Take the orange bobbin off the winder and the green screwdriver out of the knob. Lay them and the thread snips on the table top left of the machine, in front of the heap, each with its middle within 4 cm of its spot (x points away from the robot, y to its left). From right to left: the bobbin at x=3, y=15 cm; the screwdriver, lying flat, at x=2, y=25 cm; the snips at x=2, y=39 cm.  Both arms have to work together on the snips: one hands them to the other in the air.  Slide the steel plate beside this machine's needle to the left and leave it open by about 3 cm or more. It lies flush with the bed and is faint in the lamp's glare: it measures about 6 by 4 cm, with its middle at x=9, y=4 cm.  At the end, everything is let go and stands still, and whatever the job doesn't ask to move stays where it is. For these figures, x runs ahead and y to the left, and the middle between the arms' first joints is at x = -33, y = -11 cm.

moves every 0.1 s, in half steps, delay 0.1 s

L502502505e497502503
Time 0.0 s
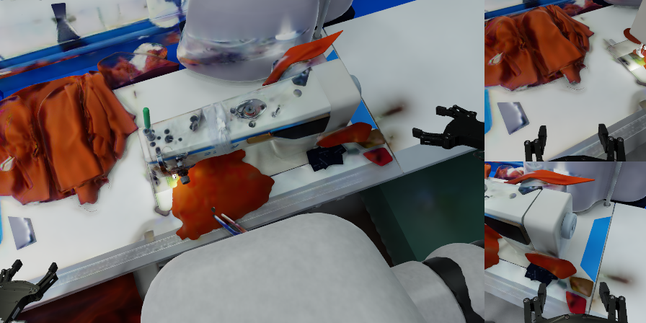C569 R593648329447560560576503565070e618637217 L389679261505556583600502493070e446651158

L511508523503504497500e492510510
L526516547506510494500e482520521
L537524570510516491500e471528534
L552528588510522489500e463534544
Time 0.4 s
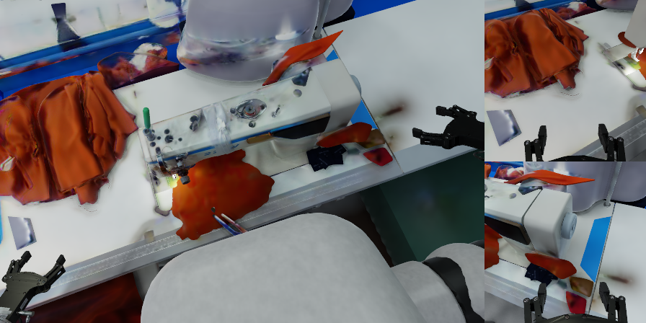C569 R593648329447560560576503565070e618637217 L392681267511553584599499488070e444654160

L563530603510526489500e457536555
L577528612510530491500e453534562
L589528614507532492500e448532569
L597528610506534496500e446526574
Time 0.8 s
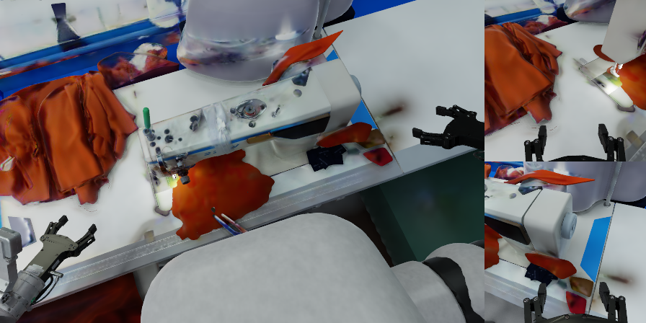C569 R593648329447560560576503565070e618637217 L409689290533546582594492467070e434661173

L599528603504536499500e445520578
L599528592501538503500e444514580
L593530579500536506500e445506578
L581532565497534509500e449498573
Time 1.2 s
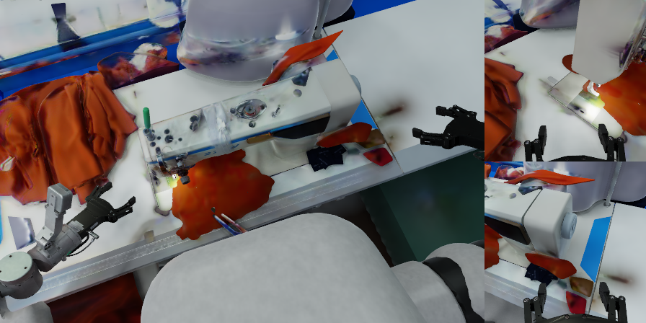C569 R593648329447560560576503565070e618637217 L429695308552546572583494444070e424664187

L568536547495532513500e453492568
L553534536495528515500e458488559
L539534527495522513500e463486551
L525530519495518513500e471486541
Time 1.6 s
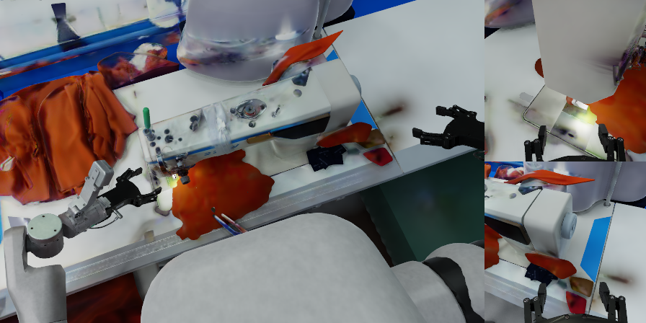C569 R593648329447560560576503565070e618637217 L440702315560552560572497430070e416663198

L516524510496512511500e479488529
L506512506498508506500e488492517
L501506503e495496507
hold
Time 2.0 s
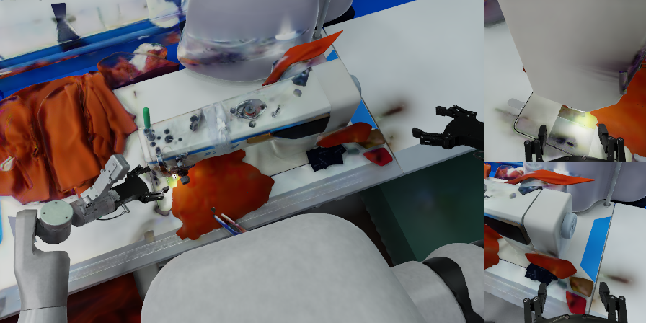C569 R593648329447560560576503565070e618637217 L442706317562557554566499425070e412661203

hold
hold
hold
L500502500500500500460
L500506500500500500460
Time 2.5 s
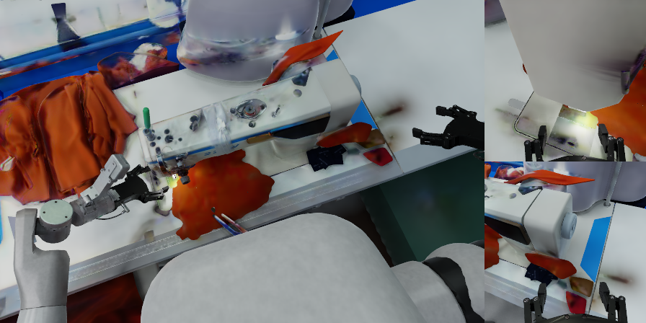C569 R593648329447560560576503565070e618637217 L442706317562557554566500425064e412661204

L500508500500500500460
L500510500500500500479
L500508500500500500490
L502508501
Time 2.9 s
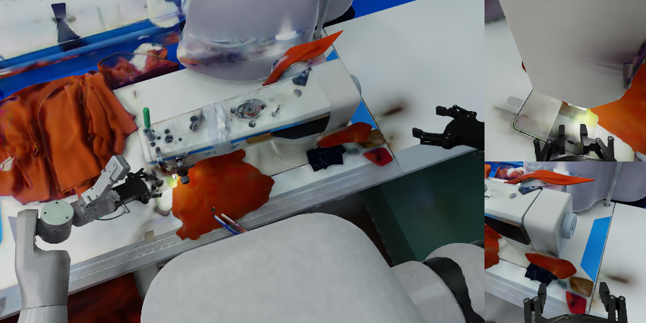C569 R593648329447560560576503565070e618637217 L442707317562557553566499425019e412661204

L501508503
L501510503e494494500
L499510502e492494499
L498510499
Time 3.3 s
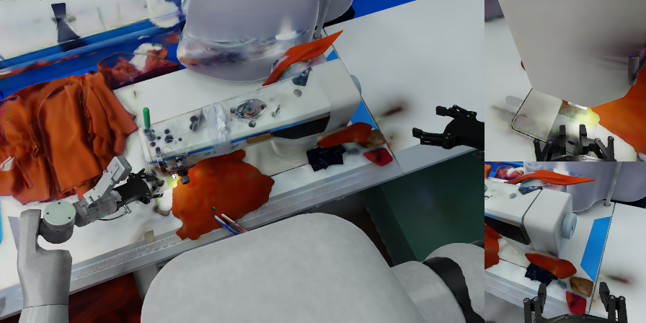C569 R593648329447560560576503565070e618637217 L442709317562557554566500425018e412661204

L500508500
L500508500
L500500500
hold
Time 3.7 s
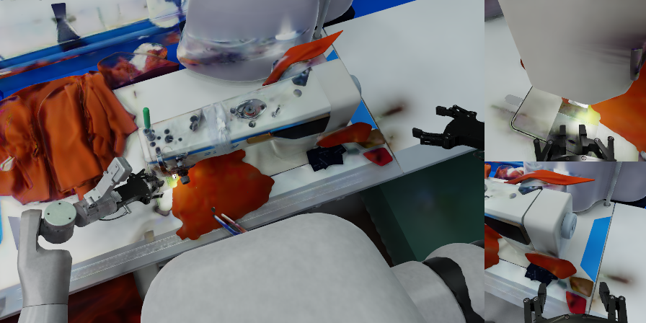C569 R593648329447560560576503565070e618637217 L442710317562557554565500424017e412660204

hold
hold
L496512499
L494524498
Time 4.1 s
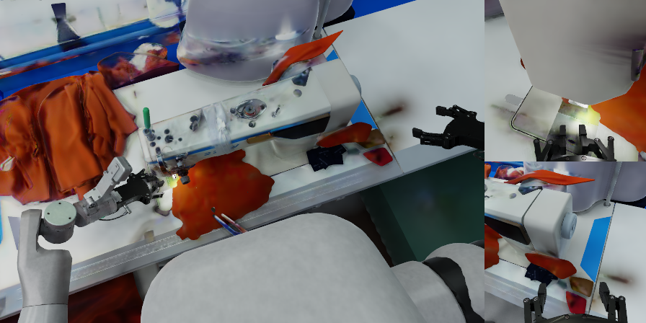C569 R593648329447560560576503565070e618637217 L442710317562557554565500424017e412660204

L492526497
L482524490
L472524484
L462524480
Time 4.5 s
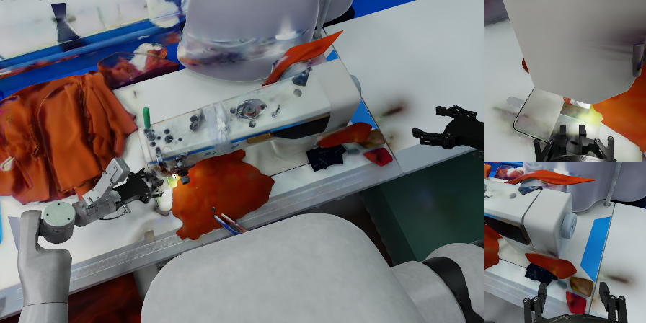C569 R593648329447560560576503565070e618637217 L441710318563555555565501424017e412660205

L461524480495498502500
L461524480495498502500
L462524480494498504500e481482493
L464524481494498504500e481482493
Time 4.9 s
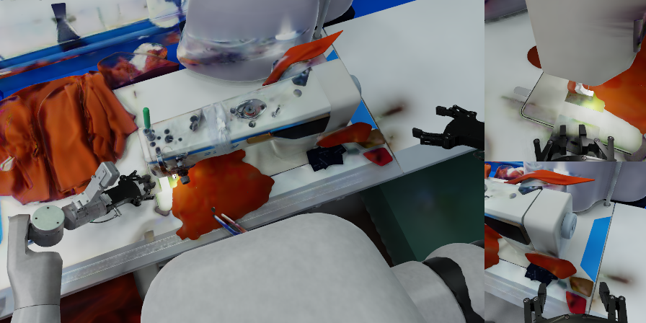C569 R593648329447560560576503565070e618637217 L436710316564554555565501424017e410659204

L466524482494498504500
L472524484493498502500
L471492479492498504500
L469458474494496504500
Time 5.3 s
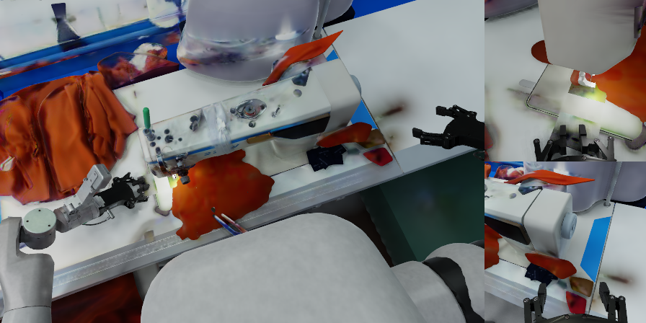C569 R593648329447560560576503565070e618637217 L432710314564555554565500424017e408656203

L483462483
L498484495e487484493
Le491490501
hold
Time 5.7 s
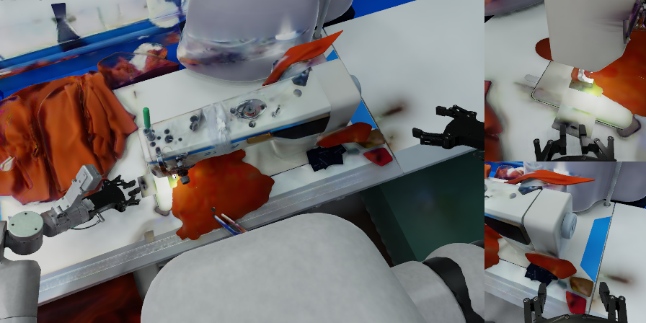C569 R593648329447560560576503565070e618637217 L429705311562557554566500425017e405653200

hold
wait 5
L504474501503498497500
L508448503509496493500
L512418502514494490506
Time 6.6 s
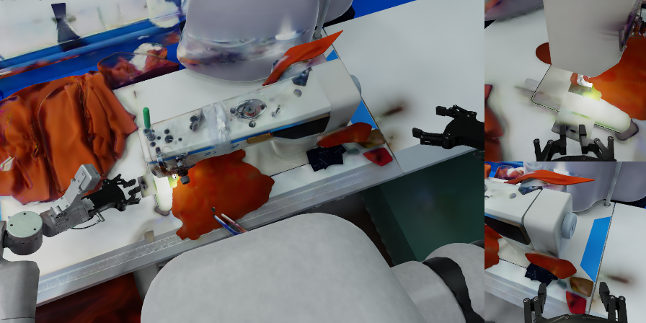C569 R593648329447560560576503565070e618637217 L430699312563553557567501426017e404651198

L515400499515492486506
L518390498518492485508
L518390498518490485505
L521392501518490485507
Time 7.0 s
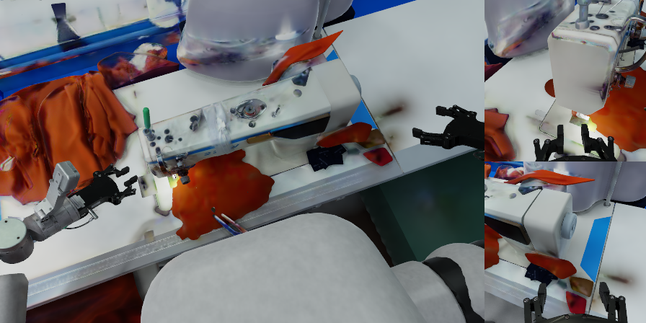C569 R593648329447560560576503565070e618637217 L433680313564540566571502430025e405650192

L525390502520492486505
L533394509520490486506
L538396518520490486500
L551400524521492484506
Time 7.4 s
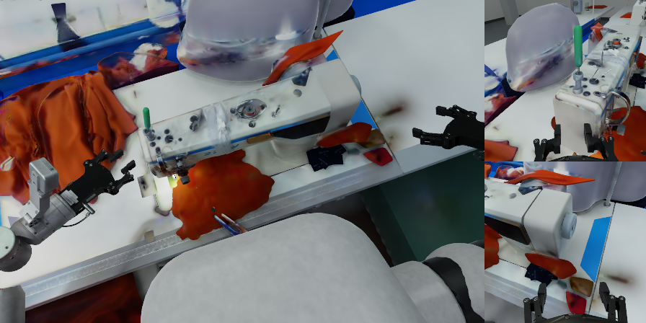C569 R593648329447560560576503565070e618637217 L438658315562524575576504435032e408651188

L554404532521492484505
L549422528515494486505
L543438522512496489500
L524468511508498494500
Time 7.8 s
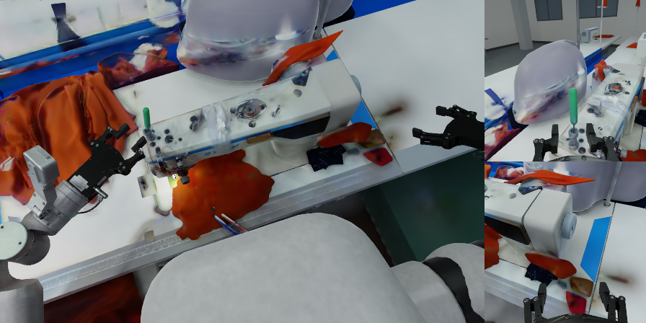C569 R593648329447560560576503565070e618637217 L448640320559508580580503441038e412657191

L510490501
hold
hold
hold
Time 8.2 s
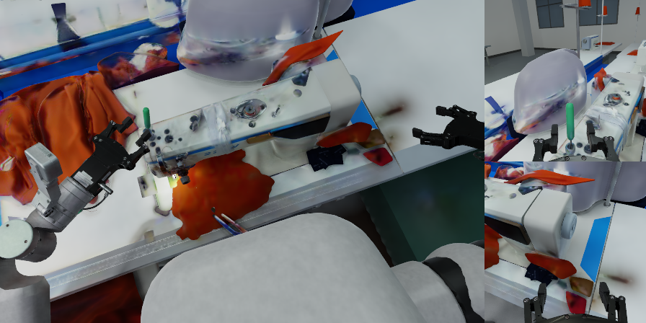C569 R593648329447560560576503565070e618637217 L450637321559505581581504441039e413659193

L507502511497500501491
L512502521498500499491
L514500526502500501494
L516502527
L517498525
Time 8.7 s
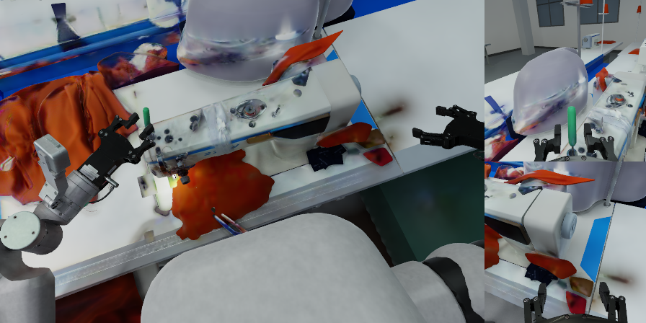C569 R593648329447560560576503565070e618637217 L452638325559505581581504441031e413660197

L509498516
L504498508500500500469
L499500502500500500469
L500500500500500500481
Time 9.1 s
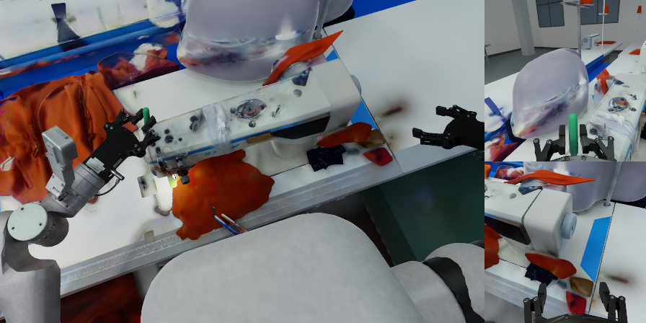C569 R593648329447560560576503565070e618637217 L454638328559505581581504441010e413661200

L500500500500500500490
L500500500500500500490
L500500500500500500490
L502480505
L507458509
L497438501499498502490
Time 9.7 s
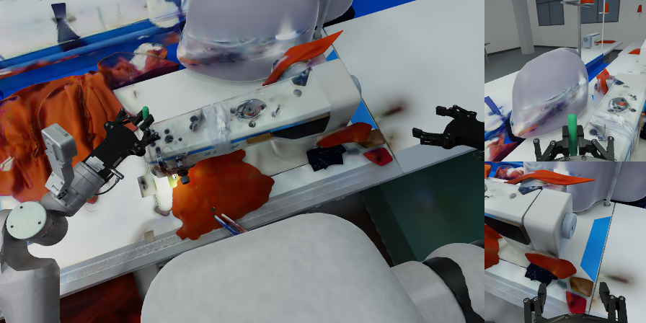C569 R593648329447560560576503565070e618637217 L454636328559506581581503441010e413660201

L486432491497496503490
L459430471493492508490
L443430457490492509490
L444440461492492510490
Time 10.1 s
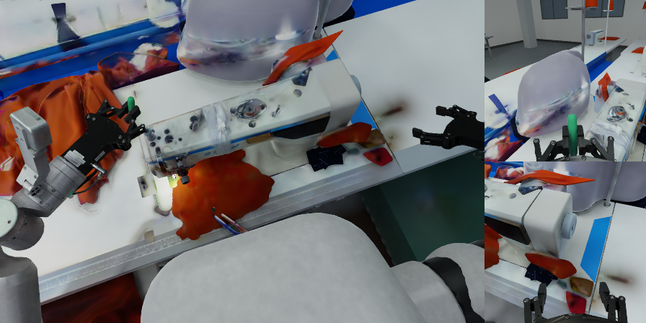C569 R593648329447560560576503565070e618637217 L449624325556512582583502444010e409658204

L456452470495492509490
L478472484498496506490
L494488494
hold
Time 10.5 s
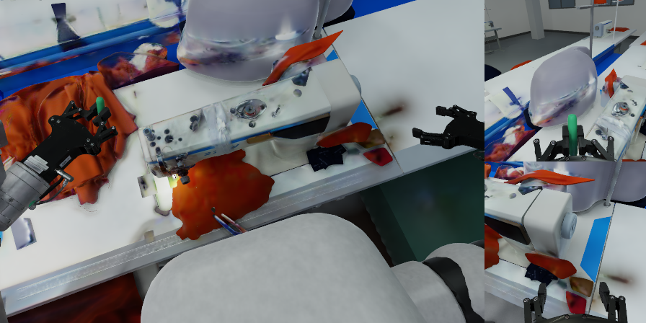C569 R593648329447560560576503565070e618637217 L442617320552517584585504447010e405653202

hold
hold
L499522504493500502490e496496499
L487582512477500511490e489484496
L467666514454498522490e477470492
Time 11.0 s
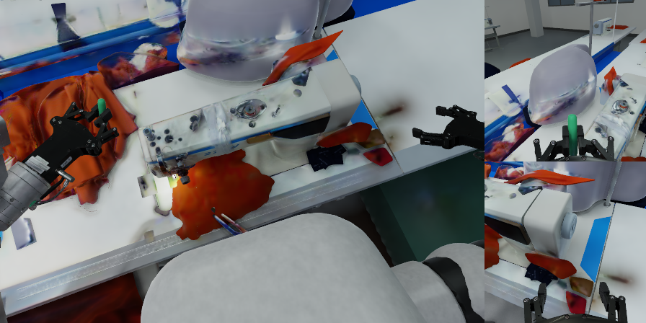C569 R593648329447560560576503565070e618637217 L441623321551525582585503447010e403651202

L441734498434496532490e468456489
L414774461421494538490e465446485
L385780417415492542490e465442484
L366760374414490544490e469442485
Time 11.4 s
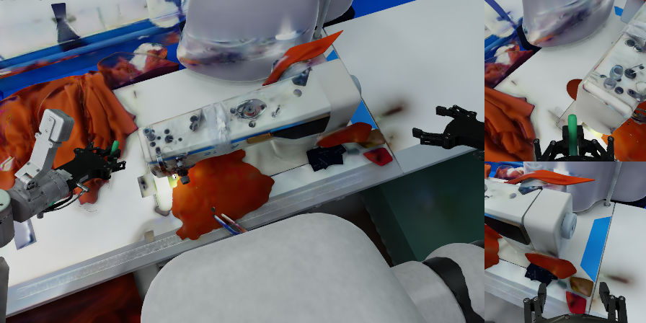C569 R593648329447560560576503565070e618637217 L424676314534574557587499450010e397642200

L361712353424488541490e475446487
L380648364440490532490e481456487
L421586406463494521490e488472492
L467532461486498510490e495488496
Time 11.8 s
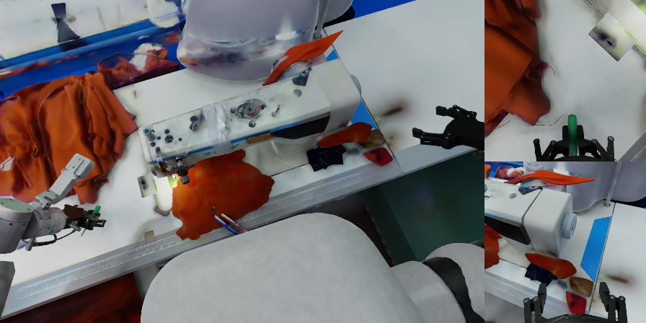C569 R593648329447560560576503565070e618637217 L403706290512596524590499456010e393634197

L491506490
hold
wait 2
L498512499
L500524500
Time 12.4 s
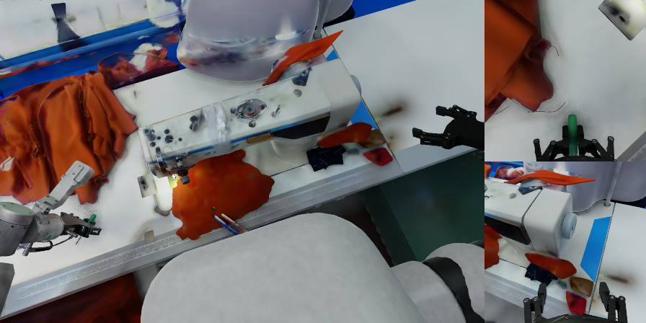C569 R593648329447560560576503565070e618637217 L400709287510597521590500456010e393633197

L503518499499500497526
L503504499499500497526
L499494502500500500521
L503492499500500500506
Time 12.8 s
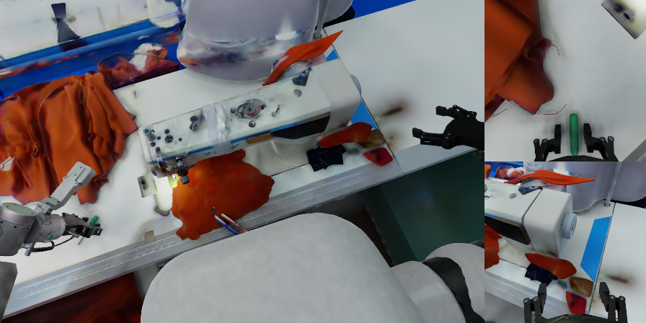C569 R593648329447560560576503565070e618637217 L400711288510597520590500456032e393634197

L504470501
L504450501
L516424514508504494500
L530408523514508490500e486454491
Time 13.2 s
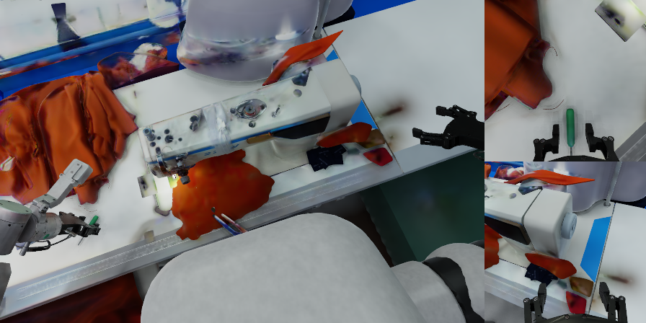C569 R593648329447560560576503565070e618637217 L401704288511597521590499456035e392631197

L542404532519512488500e488456492
L545406535521514488500
L551408537522516486500
L553410536522516485500
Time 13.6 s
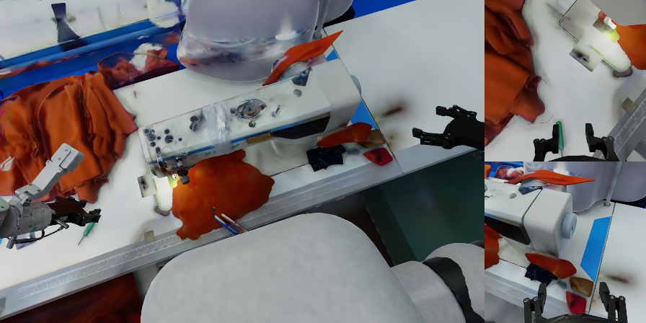C569 R593648329447560560576503565070e618637217 L412683294525591533585496447035e390624196

L552408538522514485500
L553406536522514485500
L554406538522514485500e496496511
L554406538522514485500e496498518
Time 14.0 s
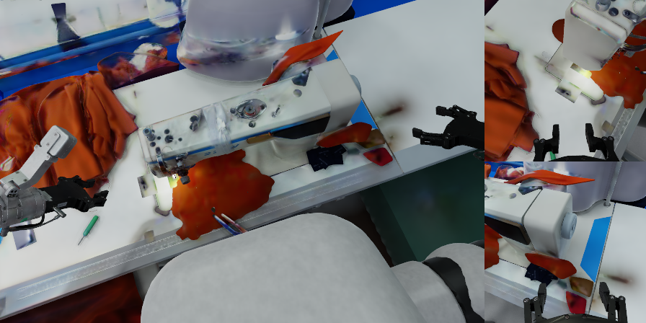C569 R593648329447560560576503565070e618637217 L423665302539582543578495438035e390624197

L552406538524514485500
L557404537525516483500
L555406536522516485500
L555406536522514485500
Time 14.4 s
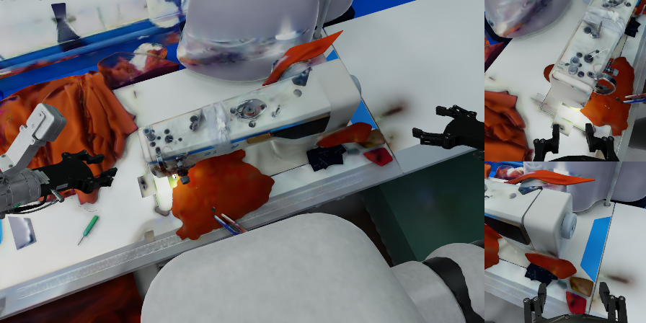C569 R593648329447560560576503565070e618637217 L433649308550571549572497430035e389625202

L544422530520512486500e496500535
L536438523515510488500e495492526
L512470513506504496500
L506488506
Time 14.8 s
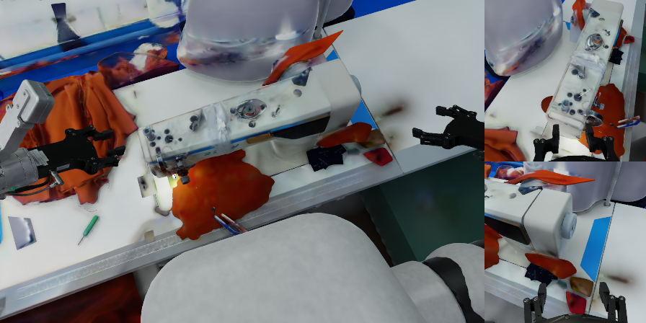C569 R593648329447560560576503565070e618637217 L441635313560561552566500425035e389626208

hold
hold
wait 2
L505498504e501502503
L517498517502500494500e501508515
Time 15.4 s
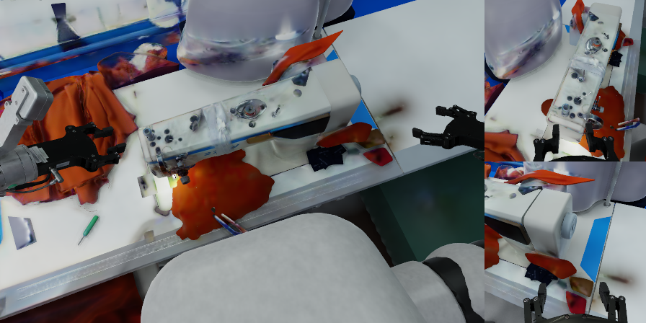C569 R593648329447560560576503565070e618637217 L442634313560560552566499425035e389627210

L539496535504500489500e503514533
L564498548502502484500e507518553
L586496556500506483500e510516574
L606496561498508487500e513508589
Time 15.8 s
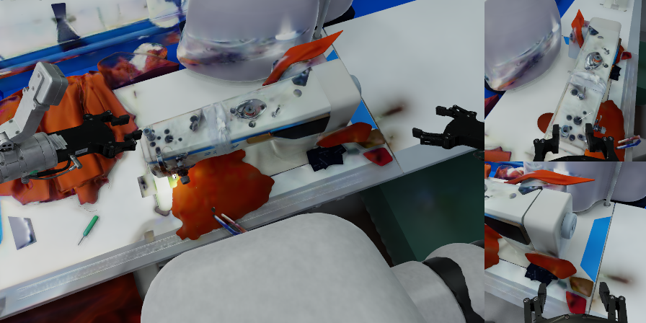C569 R593648329447560560576503565070e618637217 L453634323567553552565493424035e391629220

L621498560497510490500e518498600
L634504554495512496500e524486606
L637514544494512504500e530472608
L633522532493512513500e535458606
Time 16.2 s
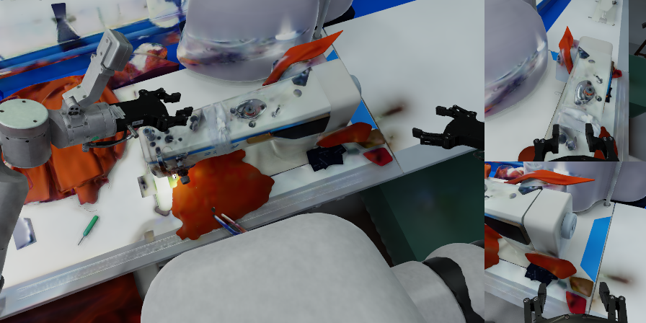C569 R593648329447560560576503565070e618637217 L475635333571552547561489421035e394628237

L619532523493512521500e538446598
L600538516495510526500e539440588
L576540512497506527500e539440571
L552538508499504527500e534446554
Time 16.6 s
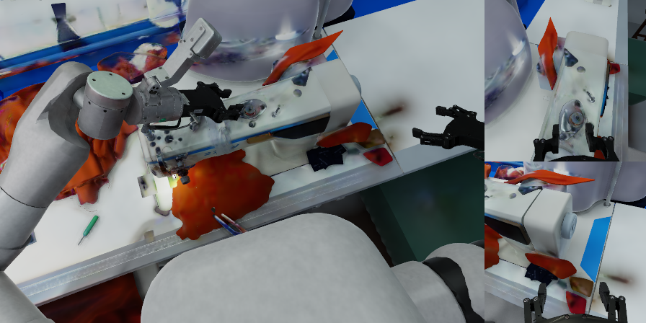C569 R593648329447560560576503565070e618637217 L497642337566564540557493418035e401618255

L532532507500502523500e528456540
L518518502500500513500e517472523
L506506502e507488509
L501500503
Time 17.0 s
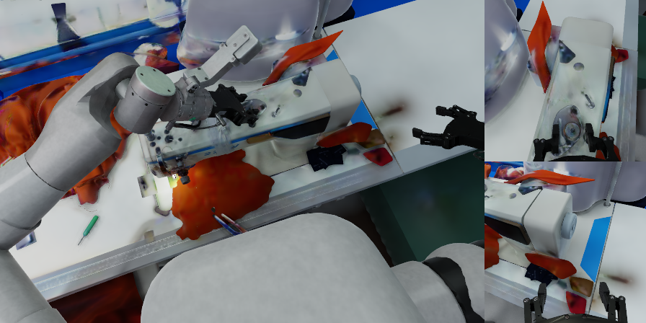C569 R593648329447560560576503565070e618637217 L503648338558572539557499418035e406611262

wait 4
L502502501
L504506501
L506508500
L506508500e499476502
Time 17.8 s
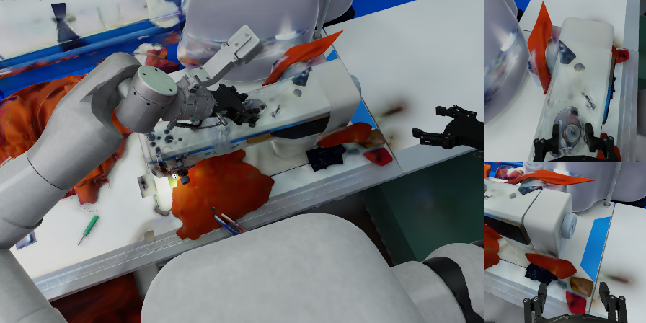C569 R593648329447560560576503565070e618637217 L504648339557572539557500418035e407610263

L504508499e497470501
L495508502
L495510502
L497510501
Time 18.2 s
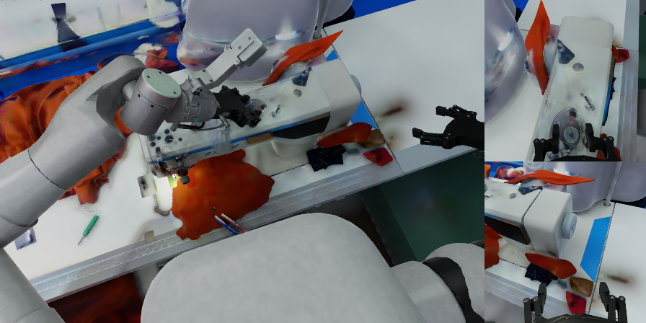C569 R593648329447560560576503565070e618637217 L504650339558572539556500417035e406607263

L497510501e498486499
L498510499e498484499
L496508501
L498508499
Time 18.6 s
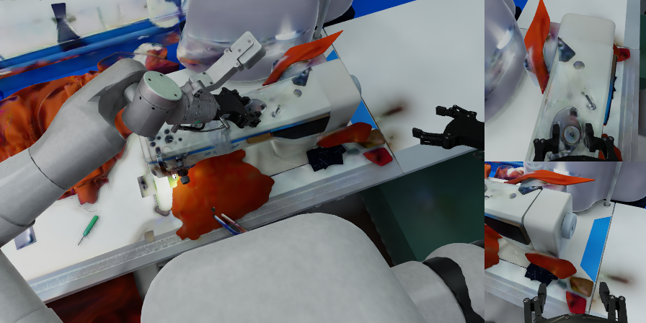C569 R593648329447560560576503565070e618637217 L504651339558572539557499418035e406606263

L500510500
L500512500
L500500500
L500500500500500500500
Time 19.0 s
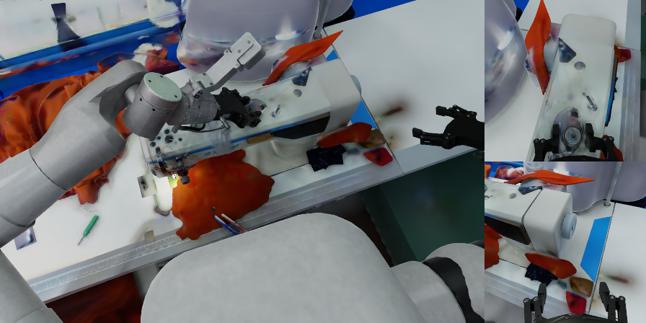C569 R593648329447560560576503565070e618637217 L505652339558571540557500418035e406606263

hold
hold
L498502499500500500464
L498502499500500500464
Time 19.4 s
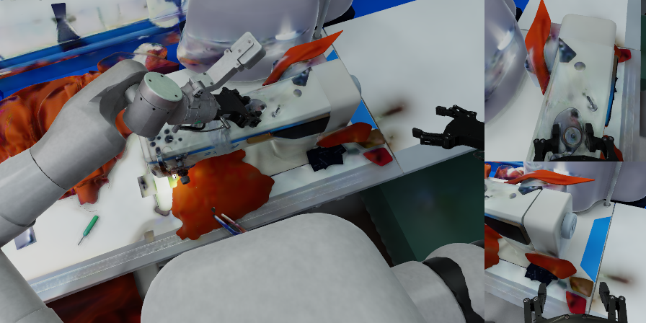C569 R593648329447560560576503565070e618637217 L504652339558571540557500418024e406606263

L500502500500500500476
L500500500500500500482
L500500500500500500482
L500500500500500500482
L500480500
L500460500
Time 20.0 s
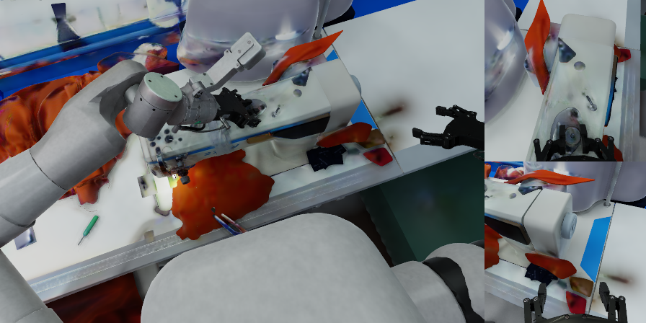C569 R593648329447560560576503565070e618637217 L505651339558571539556500417019e406606262

L477440492504498495490
L457432485508496490490
L429432473512492485490e438482419
L417430464514492484490e432488398
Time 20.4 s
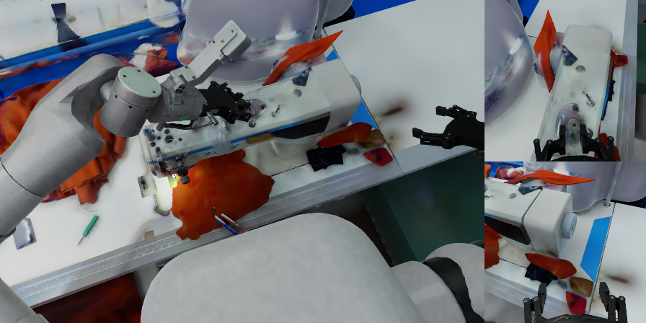C569 R593648329447560560576503565070e618637217 L499641337560567543558500419019e401603256

L405434462516490484490
L407432463517490483490
L408436461515490482490
L407438463515490482490
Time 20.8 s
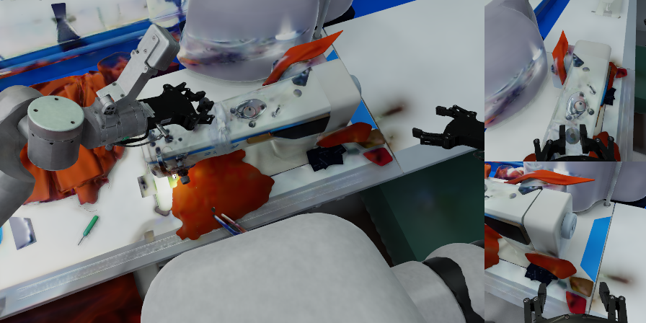C569 R593648329447560560576503565070e618637217 L481627329565554553563501422019e390603234

L407436463515490482490
L404436464515490482490
L412440467514490484490
L418446469514490486490
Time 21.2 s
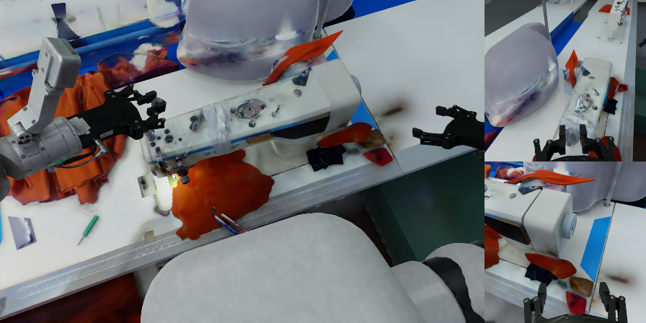C569 R593648329447560560576503565070e618637217 L463615322568539562568500426019e386604212

L455468482507496492490
L485490495
hold
hold
